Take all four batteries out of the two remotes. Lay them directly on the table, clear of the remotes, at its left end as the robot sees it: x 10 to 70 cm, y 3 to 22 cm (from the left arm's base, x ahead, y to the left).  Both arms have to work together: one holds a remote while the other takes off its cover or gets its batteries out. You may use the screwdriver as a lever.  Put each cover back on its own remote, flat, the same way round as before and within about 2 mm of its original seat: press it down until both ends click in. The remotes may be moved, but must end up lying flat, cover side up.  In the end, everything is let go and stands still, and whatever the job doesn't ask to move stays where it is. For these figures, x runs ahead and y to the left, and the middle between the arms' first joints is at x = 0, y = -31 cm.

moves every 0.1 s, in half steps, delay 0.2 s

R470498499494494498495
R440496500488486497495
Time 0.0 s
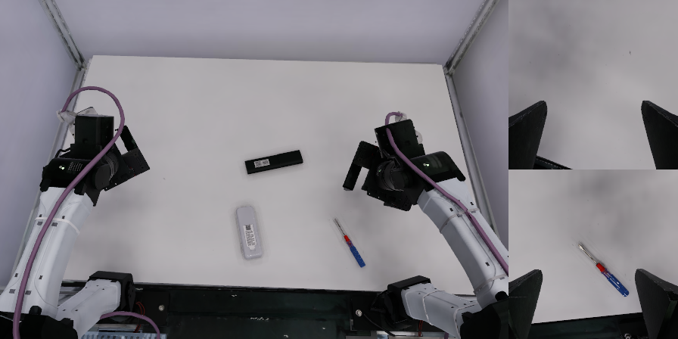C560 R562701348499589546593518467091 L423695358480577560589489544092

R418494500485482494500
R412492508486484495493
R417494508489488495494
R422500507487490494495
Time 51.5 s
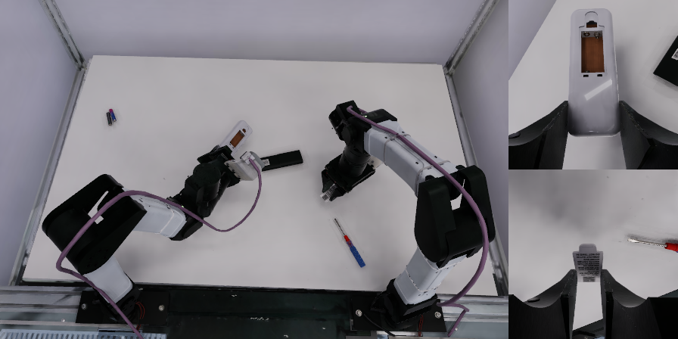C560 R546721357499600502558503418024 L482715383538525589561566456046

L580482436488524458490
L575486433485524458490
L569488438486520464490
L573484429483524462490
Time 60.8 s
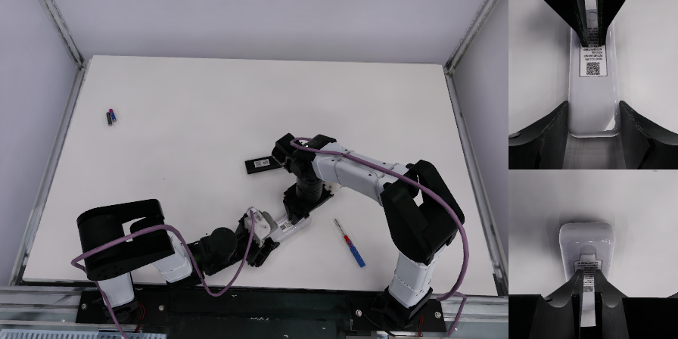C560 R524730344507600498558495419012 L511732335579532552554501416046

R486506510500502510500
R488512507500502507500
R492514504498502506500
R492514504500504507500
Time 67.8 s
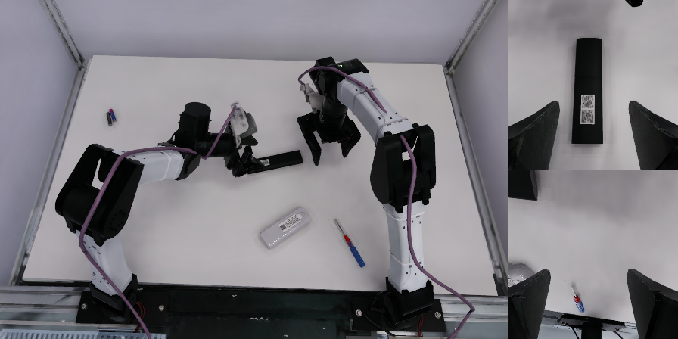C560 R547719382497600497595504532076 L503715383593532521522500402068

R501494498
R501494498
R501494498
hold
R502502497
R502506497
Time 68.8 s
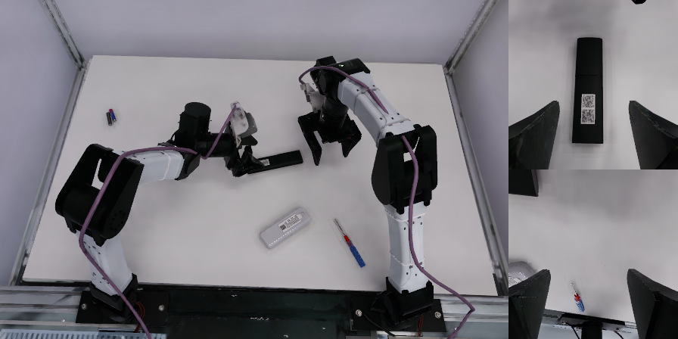C560 R547718381497600498595504532076 L503715383592532521523500403068

L501532506
L501554513
L500570517
L500562514
L499546509
L500530507507502497500
L501532506508502496500
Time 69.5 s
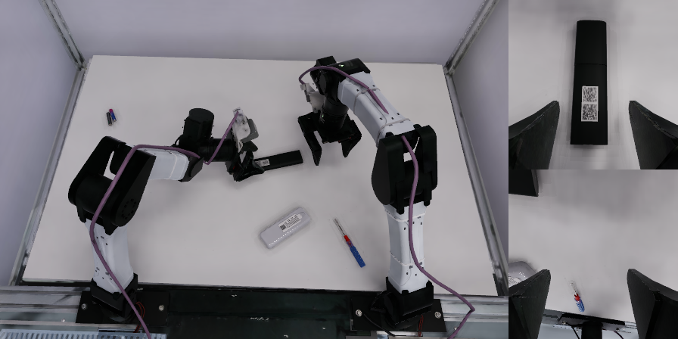C560 R547718381497600498595504532076 L503724384592534521523497403068

L499538504
L497536501
L497522501
L499516502
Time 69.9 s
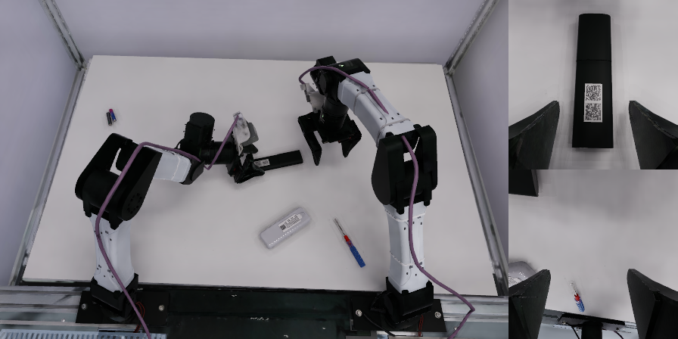C560 R547718381497600498595504532076 L504728385592533521523498403068

L499518502
L498524499
L497526498
L497522498
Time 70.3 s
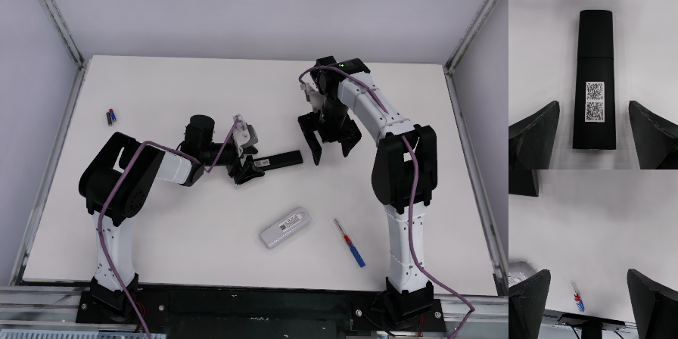C560 R547718382497600498595504532076 L504730385592532522523499403068

L498516499
L498512499
L498510499
L497510498
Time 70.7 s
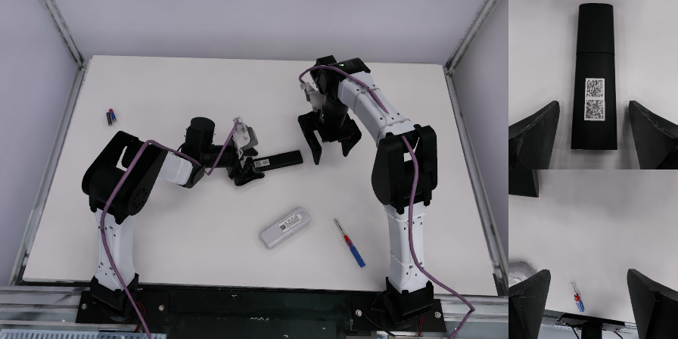C560 R547718382497600498595504532076 L504732385592532522523499403068

L498512496
L498512496
L498508496500504500460
L499504497500502500460
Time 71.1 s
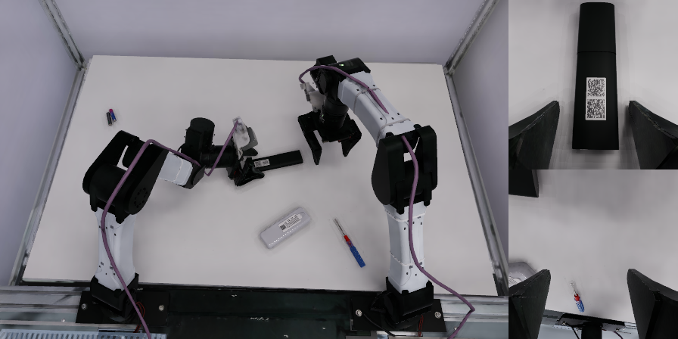C560 R547718382497600498595504532076 L504732386592532522523500403068

L499504494499502502467
L499504497499502502486
L499504497499502502486
L499504497499502502486
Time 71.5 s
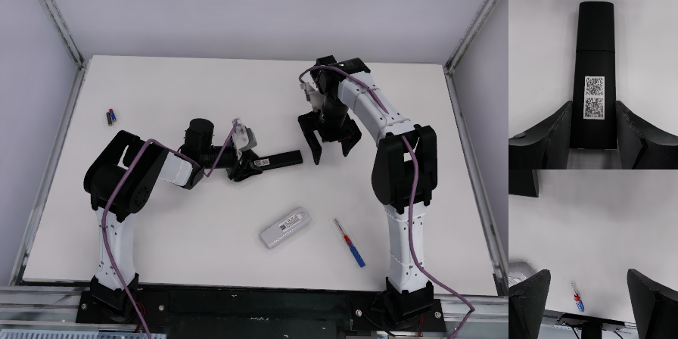C560 R547718382497600498595504532076 L503732386593531522523500403040

L499502497
hold
hold
hold
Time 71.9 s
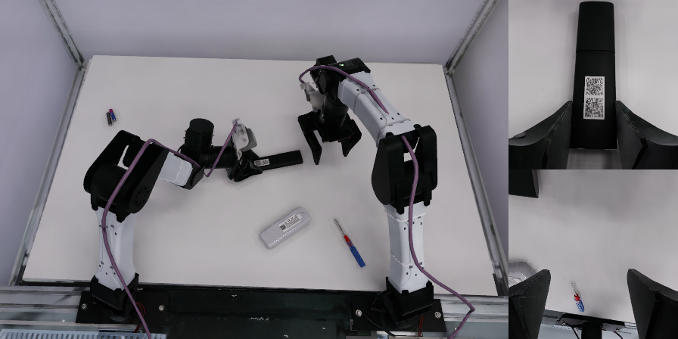C560 R547718382497600498595504532076 L503732386593531521522501402040

hold
hold
hold
hold
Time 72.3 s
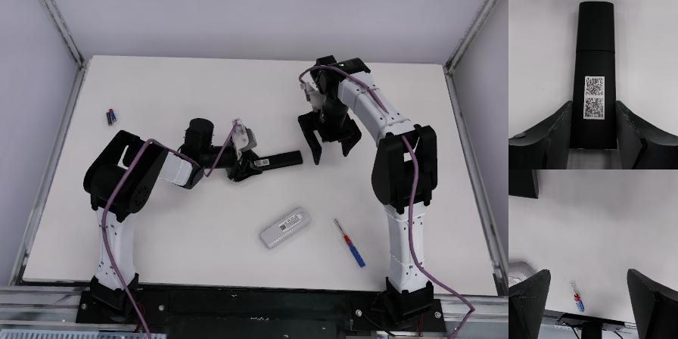C560 R547718382497600498595504532076 L503732385593531521522501402040

hold
hold
L499478497
L499456497
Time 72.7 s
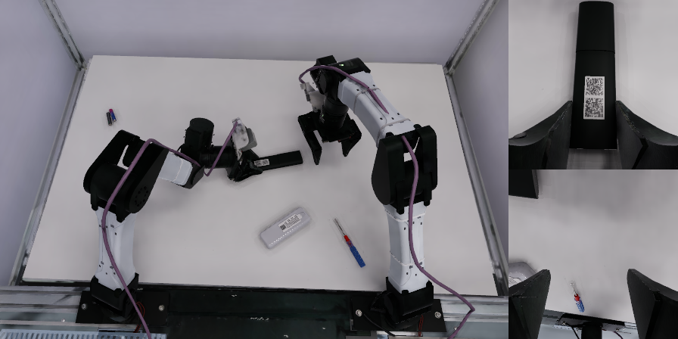C560 R547718382497600498595504532076 L503732385593531521522500402040

L519436486
L539418478
L556404478508498496490
L580414475513498492490
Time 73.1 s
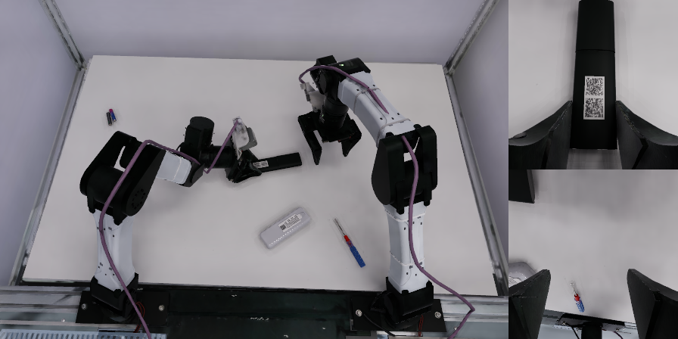C560 R547718382497600498595504532076 L503732383592535519522495402040

L593426474517496490490
L587440482517494490490
L582464490518492488490
L574480498520490485490
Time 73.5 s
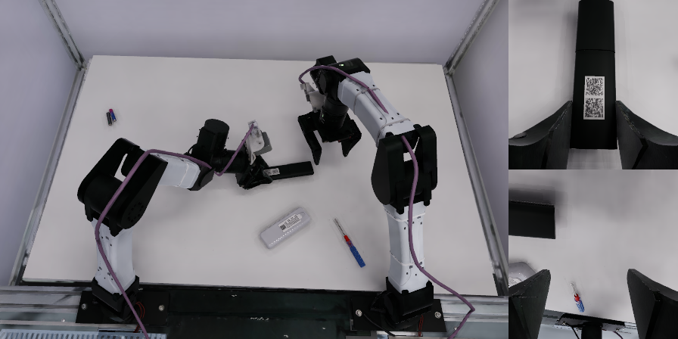C560 R547718382497600498595504532076 L511729375591539515519493402040

L573492504521490483490
L554494510518490484490
R497518493500510500500 L539490514516490484490
R497530491500518500500 L523488516513492487490
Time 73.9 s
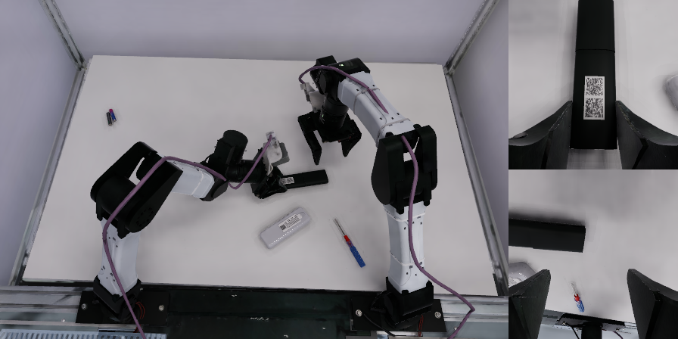C560 R547718382497600498595504532076 L520732371591539516519495402040

R496534488500520500500 L517490514511492488490
R494534491502516501500 L515494510510494490490
R487524501506510502500 L513498509508494491490
R485520504508506503500 L513500506507494493490
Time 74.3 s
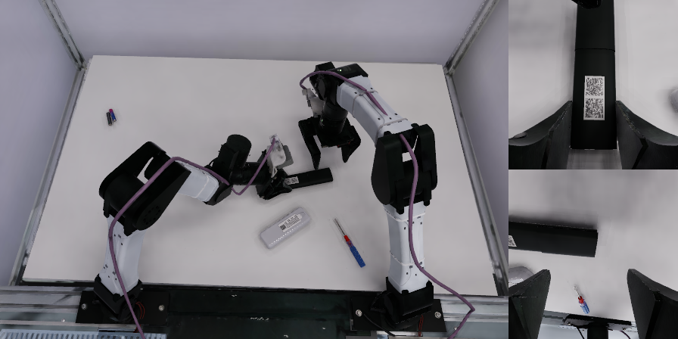C560 R547723380498600495596503527076 L522732372591536518520498402040

R484516501506504502500 L511502505507494493490
R486514500506504502500 L509502504505494493490
R487514498 L509502504505494493490
R488516497 L509502501503494495490
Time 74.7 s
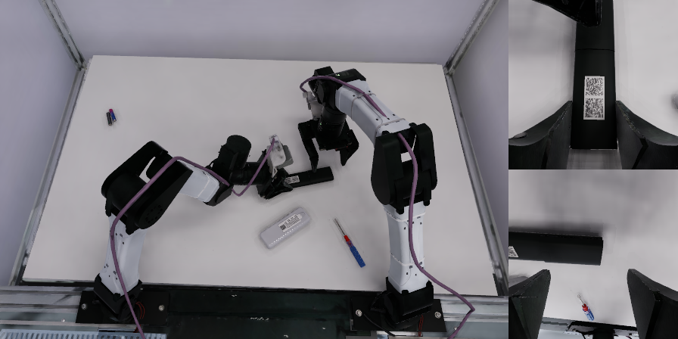C560 R546726380497600496597503524076 L523732372592534519521499402040

R488518497 L507502500503496495490
R488514497 L507502500503496495490
R489510498 L507504500502496497490
R492506497 L507502500502496497490
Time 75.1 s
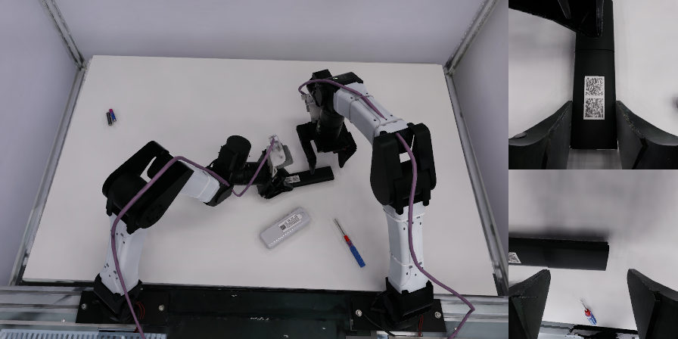C560 R545728380497600496597503524076 L523732373592534519521499402040

R492504497 L506502499
R493502495 L504502498
R495500497
R496494499
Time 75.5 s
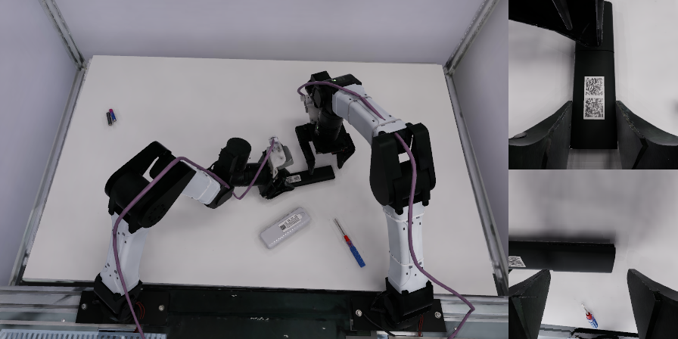C560 R545729379497600497597503523076 L524732373592532521523500403040

R498490503
R499488504
R501486503
R499488502
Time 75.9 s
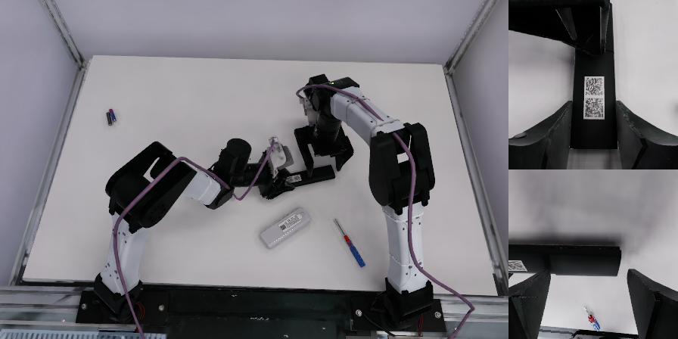C560 R544730379497600497597503523076 L524732373592531522523500403040

R500490500
R500496500
hold
hold
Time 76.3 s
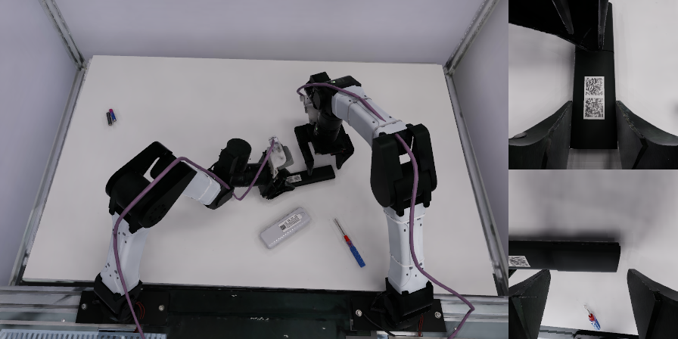C560 R544729379497600499597504523076 L524732373592531522523500403040

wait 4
R498506499
R497508498
R497514498
R497518498
R499524497
R501528498497502498500
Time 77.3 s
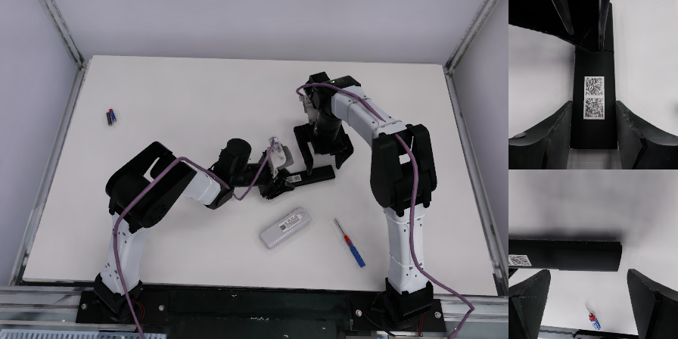C560 R543729379497600499597503523076 L524732373592531522523500403040

R502526501
R501522503
R502522501
R502522501
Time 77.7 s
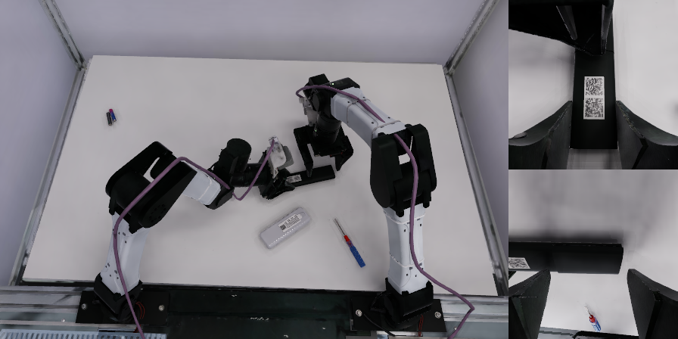C560 R544730379497600498597503523076 L524732373592531522523500403040

R500522500
R501522498
R501520498
R501520498
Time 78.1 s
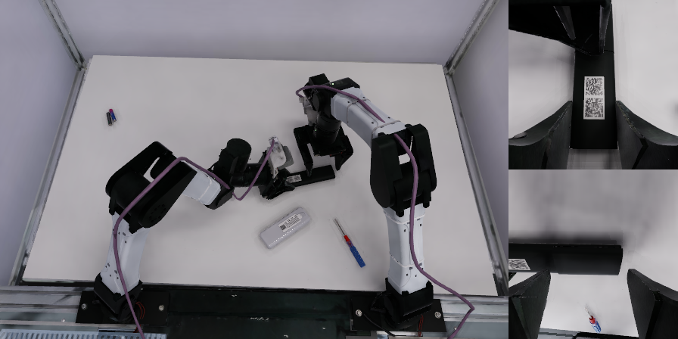C560 R543730379497600499597503523076 L524732373592531522523500403040

R501518498
R501514498
R501508498
hold
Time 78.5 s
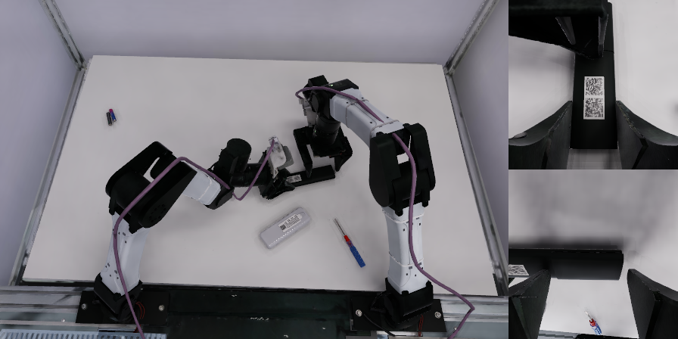C560 R543732379497600498597503523076 L524732373592531522523500403040

hold
R500502500500500500476
R501502498500500500476
R503502499500500500482
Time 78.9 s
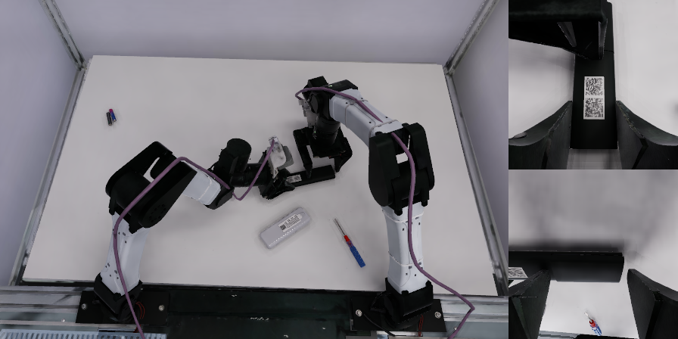C560 R543732379497600498597503523073 L524732373592531522523500403040

R503502499500500500491
R503502499500500500491
R503502499500500500491
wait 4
R503490499
R500478500
R500468500
R500456500
R502446501
R501436503
R499428504
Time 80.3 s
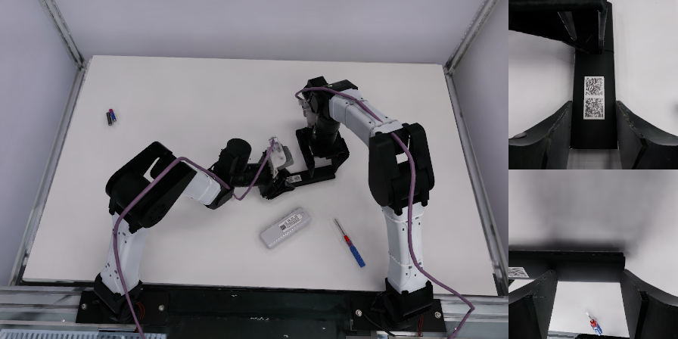C560 R543732379497600497597503522062 L524732373593531522523500403040

R497422505
R505430503
R516440499
R544454499502508501490
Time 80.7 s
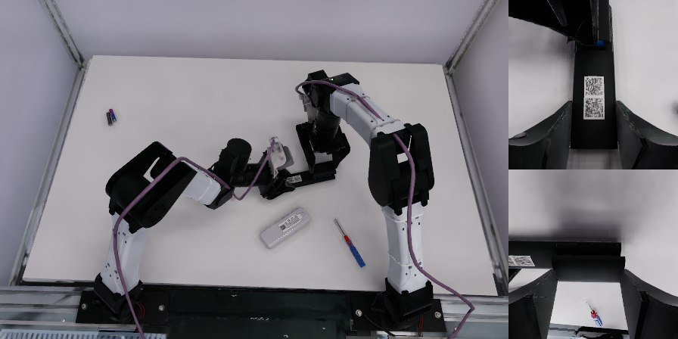C560 R543727380498600498598503522062 L524732373593531521522499403040

R570460504503514502490
R582462508505520503490
R595462507505522503490
R591460509509522504490
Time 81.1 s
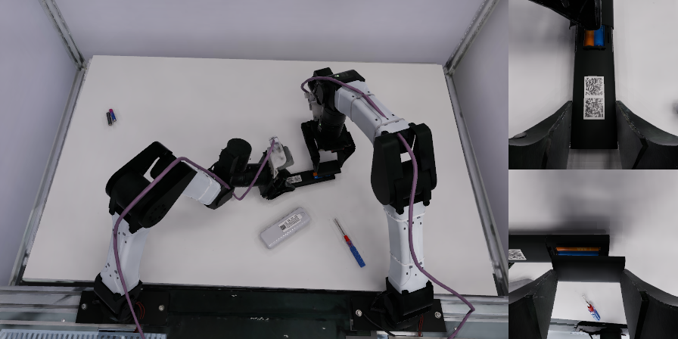C560 R548726379498600495598502518062 L524732373593531521522499403040

R574458512512518503490
R578460514512518503490
R581462516513520502490
R576464516513518502490
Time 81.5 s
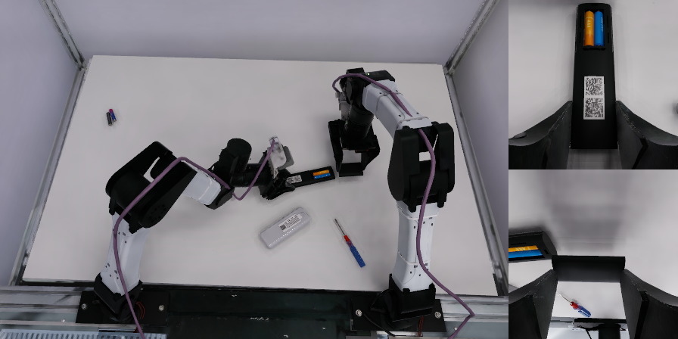C560 R562727379498600493600502504062 L524732373593531521522499403040

R554464510513512502490 L500472507507498497490
R527460511513504502490 L501442513513496492490
R505456511513496502490 L503412517518496488490
R498454511512494503490 L503414517519496486490
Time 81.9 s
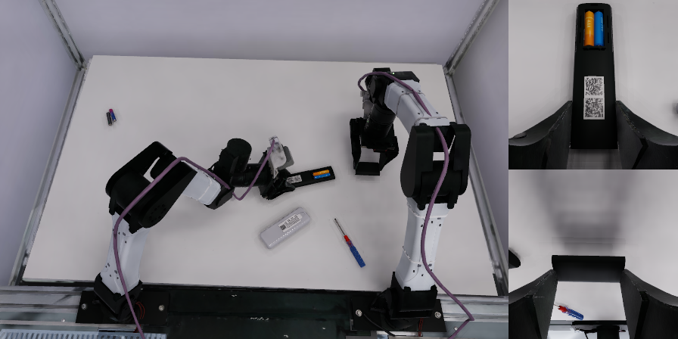C560 R573728380498600493600502493062 L524732373593532521522499403040

R498456511512496503490 L495390535530492484490
R498454511512496503490 L488368553541486479490
R498458511512496503490 L482350565549484478490
R497466508508498503490 L492354562547488477490
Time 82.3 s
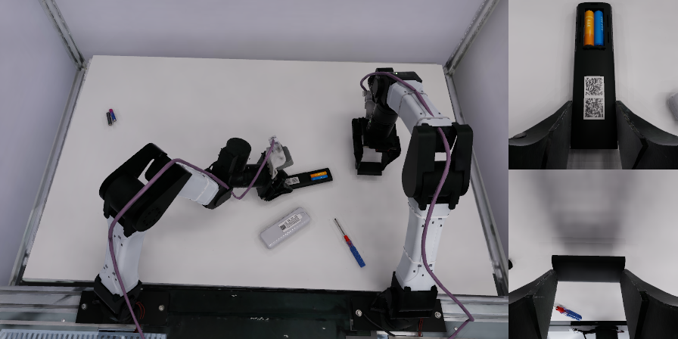C560 R574727380498600494600502493062 L522732371591535522524498403040

R498480506 L500366560544490474490
R497496501 L482374572548484479490
R499506494 L461374585553476483490
R498508492 L464374582551478482490
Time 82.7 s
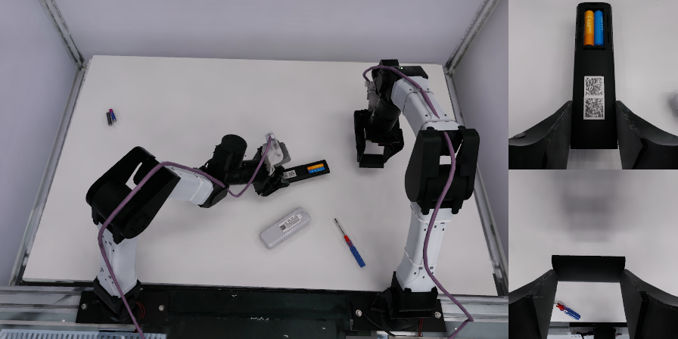C560 R574722383497600501600503495062 L520726373590534527527504404040

R499510494 L478372572548482479490
R498510496 L488372567546486478490
R498510499 L471376570550482483490
R499510497 L450372584557474488490
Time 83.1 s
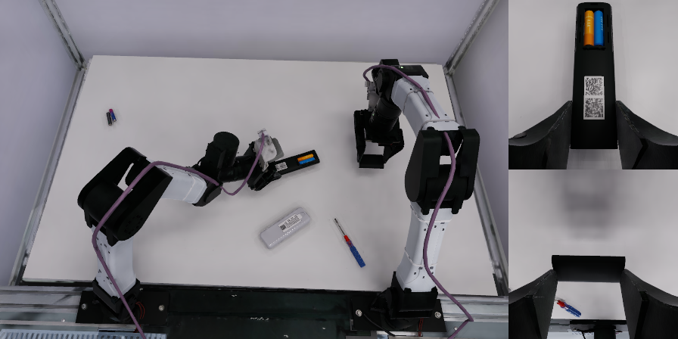C560 R574721382497600500600503495062 L514725378587535536534511407040

R501508498 L453372579553476486490
R501508498 L470374572548482482490
R501508498 L482378562546486483490
R499508497 L464380567550482488490
